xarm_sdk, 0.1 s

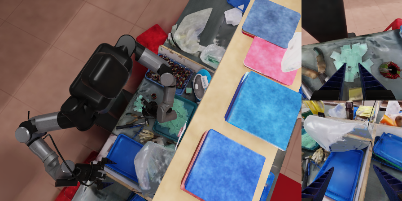R 245 -419 240, 76 30 -58, 37 -93 0, 103. L 173 61 50, -71 13 -69, 19 98 -1, 35. Camera 363 -183 1375, -12 22 -97, 88 48 0
right.set_servo_cartesian([244.8, -418.6, 240.5, 179.6, -54.8, 22.3])
right.set_gripper_position(850)
left.set_servo_cartesian([173.0, 60.7, 50.0, -179.5, -46.3, 168.8])
left.set_gripper_position(284)

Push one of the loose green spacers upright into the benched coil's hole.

left.set_servo_cartesian([171.8, 56.0, 46.9, -180.0, -46.6, 167.2])
left.set_gripper_position(278)
